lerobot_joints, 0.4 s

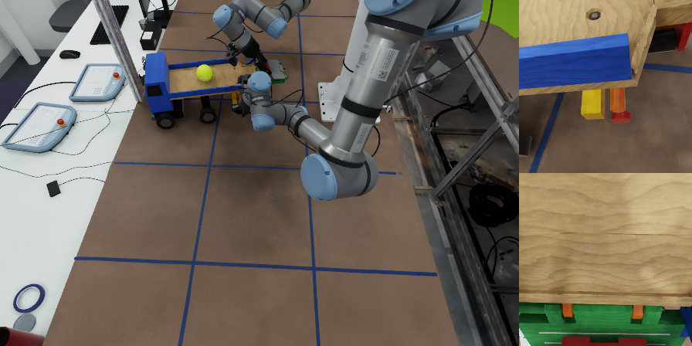R joints 36 -29 77 -132 139 30, 382 -37 162, -57 -13 -81, 24 -97 -1, 88. L joints -34 -114 -91 -135 -107 4, 483 152 63, 25 -40 -88, -96 -22 -17, 0. Camera 379 1118 998, 2 -57 -82, -100 -3 0
{"right_j1.pos": 36.3, "right_j2.pos": -29.1, "right_j3.pos": 77.0, "right_j4.pos": -132.3, "right_j5.pos": 139.0, "right_j6.pos": 29.6, "right_grip.pos": 100, "left_j1.pos": -33.6, "left_j2.pos": -113.9, "left_j3.pos": -91.1, "left_j4.pos": -135.5, "left_j5.pos": -107.1, "left_j6.pos": 3.6, "left_grip.pos": 0}

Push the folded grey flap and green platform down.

{"right_j1.pos": 37.5, "right_j2.pos": -27.2, "right_j3.pos": 76.0, "right_j4.pos": -134.7, "right_j5.pos": 139.1, "right_j6.pos": 27.7, "right_grip.pos": 100, "left_j1.pos": -33.6, "left_j2.pos": -113.9, "left_j3.pos": -91.1, "left_j4.pos": -135.5, "left_j5.pos": -107.1, "left_j6.pos": 3.6, "left_grip.pos": 0}
